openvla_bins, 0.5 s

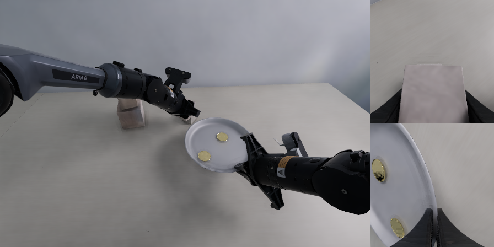R 140 110 425, -33 17 93, 40 92 -3, 3. L -4 -50 568, 39 14 91, 82 39 -41, 51. Camera 443, -2 -72 -69

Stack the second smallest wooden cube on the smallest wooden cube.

128 128 128 128 128 128 0 134 129 143 133 130 125 24
